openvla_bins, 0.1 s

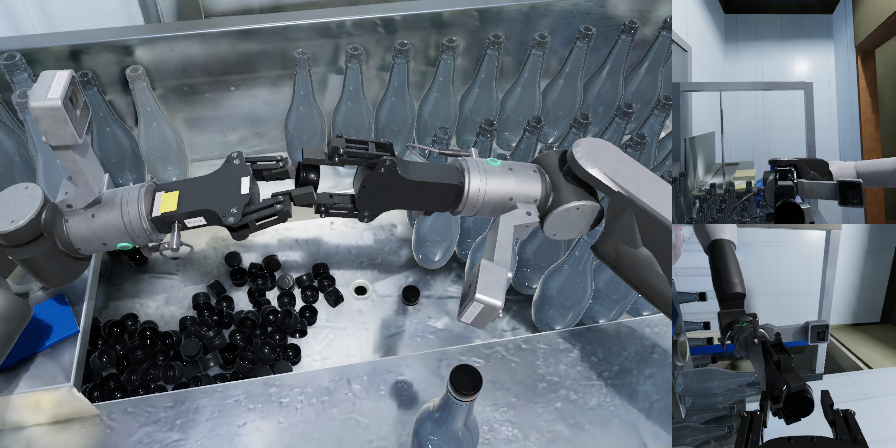R -21 -42 501, -98 -6 -20, 19 -64 -74, 48. L -34 -38 501, 98 -18 -10, 7 77 -64, 28. Camera 746, 0 -64 -77

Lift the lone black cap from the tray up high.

128 128 128 128 128 128 175 128 128 128 128 128 128 0
